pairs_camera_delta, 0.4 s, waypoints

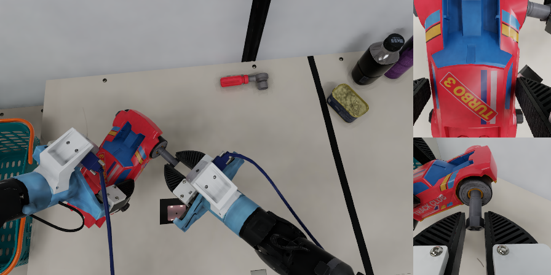R -59 52 560, -70 -45 55, 65 -72 25, 20. L -193 60 564, 38 -13 92, 76 61 -23, 94. Camera 723, -1 -33 -94

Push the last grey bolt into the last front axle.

R: position x=-1 y=-3 z=-2 rotation rx=-3.7 ry=+4.0 rz=-1.4 grip=-14 | L: position x=+0 y=+0 z=+0 grip=-41
